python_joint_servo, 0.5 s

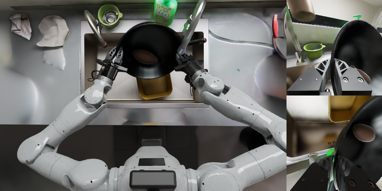R joints -5 -24 -27 -116 -69 6 18, 492 -131 250, 72 45 -53, -26 88 39, 7. L joints 63 -25 -35 -119 -70 2 28, 506 147 288, 89 -35 -29, -33 -94 11, 6. Camera 286 3 1243, 1 4 -100, 0 -100 -4
right.servo_j([-0.079, -0.419, -0.469, -2.029, -1.210, 0.106, 0.315])
right.gripper.move(0.007)
left.servo_j([1.103, -0.435, -0.616, -2.079, -1.226, 0.033, 0.487])
left.gripper.move(0.006)

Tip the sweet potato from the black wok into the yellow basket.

right.servo_j([-0.170, -0.447, -0.447, -1.981, -1.332, 0.241, 0.289])
right.gripper.move(0.000)
left.servo_j([1.130, -0.463, -0.587, -2.031, -1.087, -0.080, 0.476])
left.gripper.move(0.000)
